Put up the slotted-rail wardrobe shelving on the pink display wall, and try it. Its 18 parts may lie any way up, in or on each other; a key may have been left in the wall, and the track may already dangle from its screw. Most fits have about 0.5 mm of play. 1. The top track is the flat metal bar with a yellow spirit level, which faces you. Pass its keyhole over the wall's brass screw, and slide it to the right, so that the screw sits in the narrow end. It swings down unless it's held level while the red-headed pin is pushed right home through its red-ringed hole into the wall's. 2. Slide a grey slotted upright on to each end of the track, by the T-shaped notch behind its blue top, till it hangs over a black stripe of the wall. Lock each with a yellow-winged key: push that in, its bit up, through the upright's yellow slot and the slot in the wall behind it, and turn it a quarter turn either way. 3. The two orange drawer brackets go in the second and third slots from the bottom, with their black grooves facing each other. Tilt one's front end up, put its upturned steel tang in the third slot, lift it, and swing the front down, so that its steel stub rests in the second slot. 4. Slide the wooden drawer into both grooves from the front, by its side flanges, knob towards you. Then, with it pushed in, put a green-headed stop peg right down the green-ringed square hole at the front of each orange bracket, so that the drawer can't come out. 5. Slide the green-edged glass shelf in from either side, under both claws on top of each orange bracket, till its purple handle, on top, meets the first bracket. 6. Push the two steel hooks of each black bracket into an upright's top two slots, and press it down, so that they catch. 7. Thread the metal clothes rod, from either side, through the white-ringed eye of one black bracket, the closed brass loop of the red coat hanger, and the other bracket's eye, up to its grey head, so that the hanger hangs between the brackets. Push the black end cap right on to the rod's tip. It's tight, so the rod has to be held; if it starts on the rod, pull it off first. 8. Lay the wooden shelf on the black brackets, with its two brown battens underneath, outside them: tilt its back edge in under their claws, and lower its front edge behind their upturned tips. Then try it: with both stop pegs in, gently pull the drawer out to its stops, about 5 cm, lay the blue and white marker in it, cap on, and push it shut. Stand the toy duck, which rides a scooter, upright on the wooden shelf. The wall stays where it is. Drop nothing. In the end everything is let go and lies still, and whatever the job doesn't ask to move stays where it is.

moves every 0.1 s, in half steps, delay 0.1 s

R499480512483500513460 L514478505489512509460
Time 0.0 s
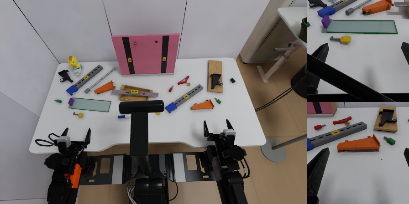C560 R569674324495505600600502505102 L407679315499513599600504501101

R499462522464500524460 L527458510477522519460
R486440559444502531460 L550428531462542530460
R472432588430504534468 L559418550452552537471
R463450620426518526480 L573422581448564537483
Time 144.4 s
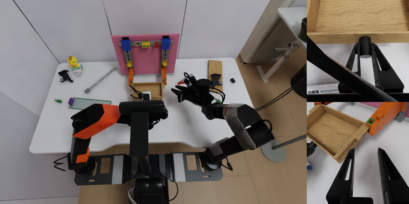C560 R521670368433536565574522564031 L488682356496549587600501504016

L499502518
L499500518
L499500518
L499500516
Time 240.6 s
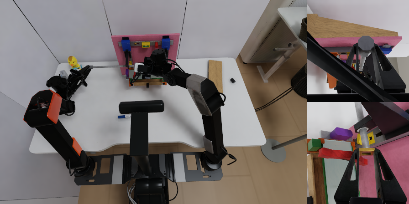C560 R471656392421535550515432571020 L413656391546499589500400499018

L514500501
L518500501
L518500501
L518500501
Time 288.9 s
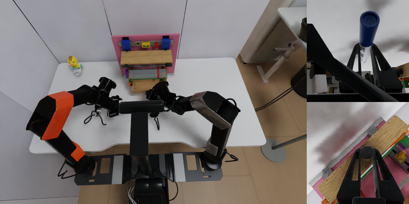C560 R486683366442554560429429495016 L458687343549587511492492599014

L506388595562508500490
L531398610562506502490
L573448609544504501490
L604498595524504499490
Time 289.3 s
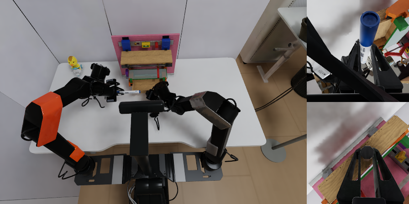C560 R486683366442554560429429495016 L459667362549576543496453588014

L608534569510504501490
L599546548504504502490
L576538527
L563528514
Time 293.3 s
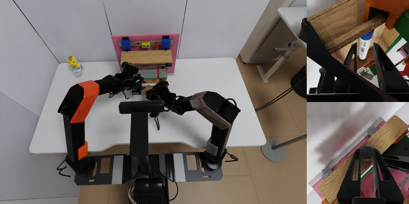C560 R486683366442554560429429495016 L483681380549572549498445584022

L478444469
L482450473
L483458479
L491474487
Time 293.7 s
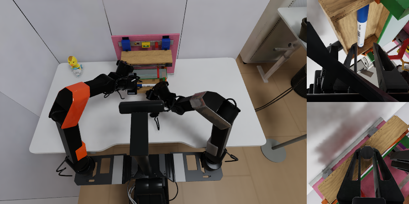C560 R486683366442554560429429495016 L479673375549572549497445583022

L496486496
L500494498
hold
hold
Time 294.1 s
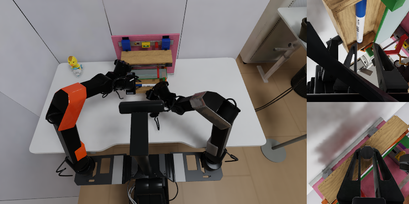C560 R486683366442554560429429495016 L479671374549572549497445583022

R501500510500502500490 L487480487500498500504
R503500520 L472460472
R502500526 L427454473509508489500
R500500528 L389460479515518479500
R500502530 L368476522532524470500
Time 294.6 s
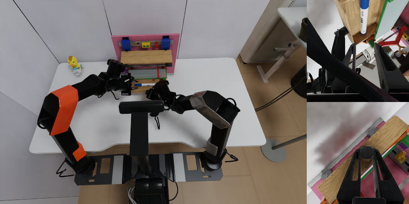C560 R486683367441555559430429495016 L472667369556569546501443582025

R500502534 L378478559548530463500
R500502538 L381488585560530468500
R500500540502506500490 L380504591562528474500
R501500542504506500490 L388518587565528482500
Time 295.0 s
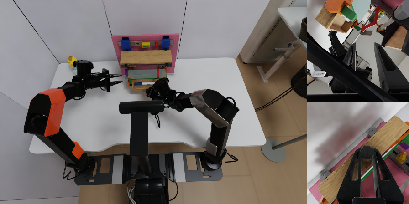C560 R486683369440556557429429494016 L454660377582534545505416555026

R501502544504506500490 L397530580567528488500
R503500546504508500490 L459542586559524494500
R503500550504510500490 L514548597552520499500
R505500548504510500490 L562544572528516500500
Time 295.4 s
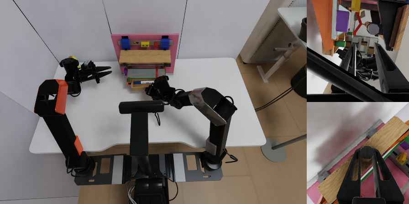C560 R485683372439556556429429493016 L441660392592508538505401508026

R509500549504510500490 L577538545506510500500
R509500545506512500490 L571524522
R511500545506512500490 L555510513
R512502535504510498490 L532504506
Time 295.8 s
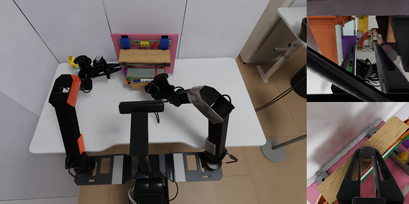C560 R484683375439555557430429494016 L452665400594506533506400500026

R512500535504508498490 L514504503
R512500529504508498490 L508502500
R512500525502508498490 L506502500
R513500523502508498490 L506502500
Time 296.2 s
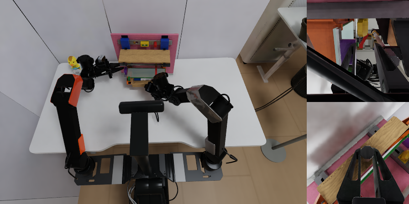C560 R484683377439555557430429494016 L454665401594506532506400500026

R513500521502508498490 L506502500
R513500519502506498490 L506502498
R513500519502506498490 L504502498
R511500517502506500490 L504502498
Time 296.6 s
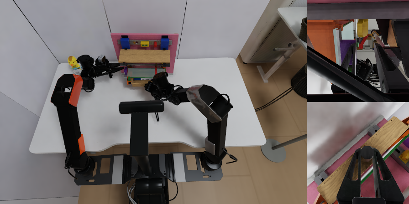C560 R484683378440555558430429494016 L454665401594506533506400500026

R511500517504506500490
R511500517502506498490
R511500517502506498490
R511500517502506498490
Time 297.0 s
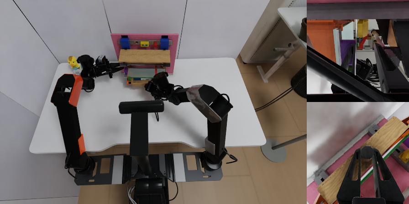C560 R484683378440555558430429494016 L455665401594506533506400500026

R511500515502506498490
R509500515502506498490
R504500502502502500490 L498498500
R497500492500500500490 L496494500
R496498494 L490496501
R496498496 L486498503
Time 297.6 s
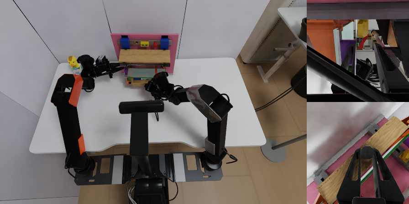C560 R484683378440555558430429494016 L455665401594506532506400500026

R500498498500500500514 L487498509500504500500
R500498498500502500510 L487500517500508500500
R498498496500500500507 L489502521502508500500
R496498494 L489506519500506500500
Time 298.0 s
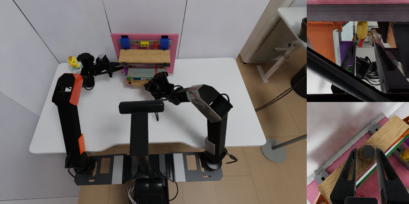C560 R484683378441555559430429495026 L455665402596506527506400501026

R498500496 L489506513
L487502509
L488498505
L486496503
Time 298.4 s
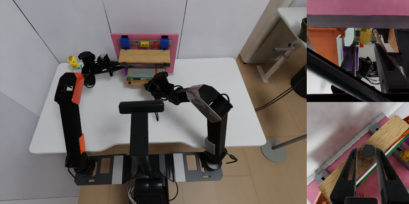C560 R484683378440555559430429495026 L455666404597506525506400502026

L486496503
L486496503
L490496503
L494498502
L496498502
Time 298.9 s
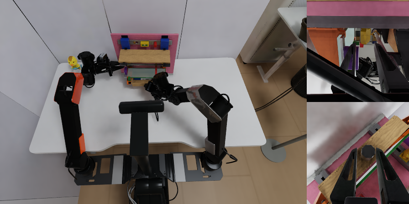C560 R484683378440555559430429494026 L454666404597506525506400501026

hold
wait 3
R498500504500504500500
R498500508
R495500510500506500500
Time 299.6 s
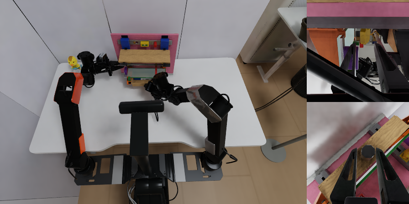C560 R484683378441555559430429495026 L454666404597506525506400501026

R495500512500508500500
R497502512
R499500512
R499500512
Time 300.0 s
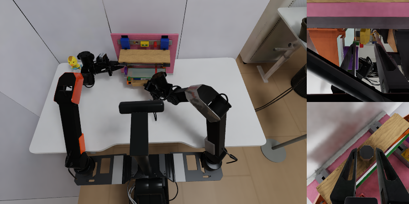C560 R483683379442555561430429497026 L454666404597506525506400501026

R497500510
R499502510
R499502512
R499502512
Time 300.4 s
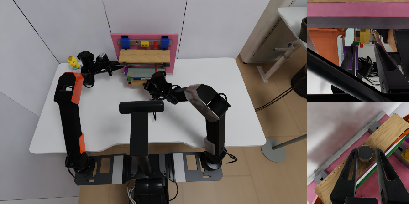C560 R483683380442555561430429497026 L454666404597506525506400501026

R499500512
R499500512
R501500512
R501500512
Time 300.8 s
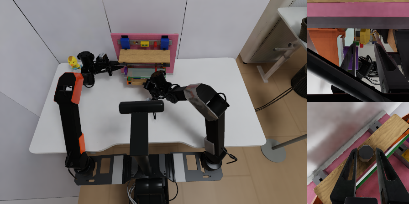C560 R482683381442555561430429497026 L454666404597506525506400501026

R501502510
R501502510
R501502510
R501500512
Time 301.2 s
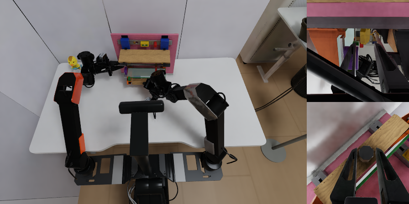C560 R482683382442555561430429497026 L454666404597506525506400501026

R501500512
R501500512
R501500510
R503500510
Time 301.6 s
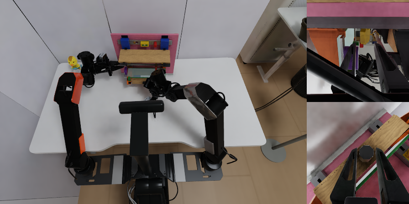C560 R482683383442555561430429497026 L454666404597506525506400501026

R503500508
R503500508
R503500508
R503500508
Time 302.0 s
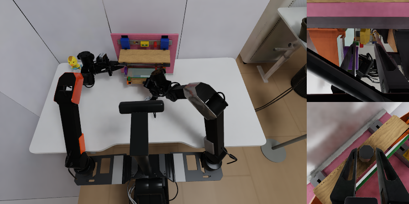C560 R482683383442555560430429497026 L454666404597506525506400501026

R500500500500500500500
hold
hold
hold
R503496488500500500511 L504500500
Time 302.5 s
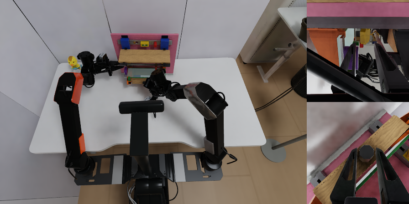C560 R482683383442555560430429497026 L454666404597506525506400501026

R505492476500500500511 L508500502
R520476463500498500507 L514498503502498500500
R535460454 L518498505
R545450449 L522500505
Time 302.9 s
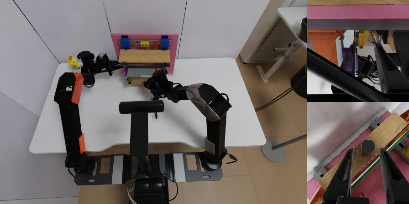C560 R486679379443555561430429497036 L455665405596506526506400500026

R547450447 L522502503
R541460454 L522502503
R532468462 L520504505
R517484477 L518502505
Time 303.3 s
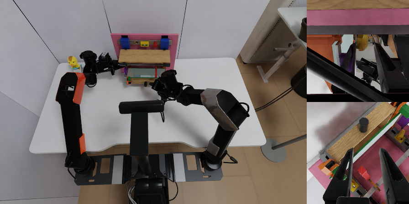C560 R494671372442554561430429497036 L458665405596506526506400499026

R505498486 L514502503
R498504492 L512504503
R498504492 L508504502500498500500
R498504494 L506504502
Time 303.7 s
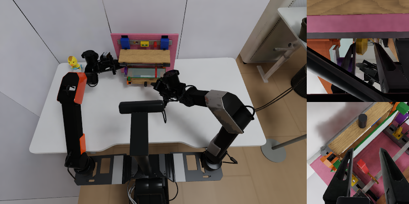C560 R495670371442554561430428497036 L460665406596505526506400499026

R500504494 L504502500
R498502496 L504502500
L504502500
L504502500
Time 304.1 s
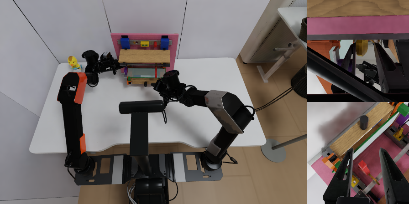C560 R495670370442555560430429497036 L460665406596505527506400499026

hold
hold
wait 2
L500502500500500500495
L500504500500500500495
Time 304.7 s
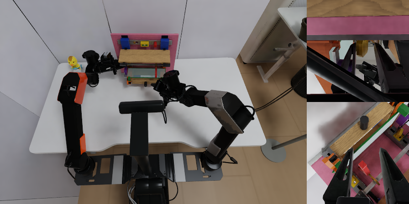C560 R495670370442555560430429497036 L460665406596505527506400499025

L498504500500500500490
L498504500500500500493
L498502500500500500489
L498500500500500500492
